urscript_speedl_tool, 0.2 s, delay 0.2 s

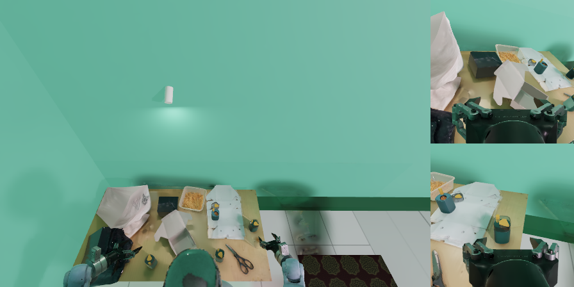R 342 1275 446, -19 63 75, 97 -1 25, 87. L -415 1176 363, 47 60 64, 88 -28 -39, 104. Camera 1427, 2 72 70, 100 -2 0

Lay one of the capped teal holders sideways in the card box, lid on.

speedl(in_tool([-0.005, -0.015, 0.044, -0.01, 0.02, 0.04]), a=5) # right
rq_move(44) # right
speedl(in_tool([-0.005, 0.017, 0.017, -0.06, -0.06, -0.04]), a=5) # left
rq_move(0) # left
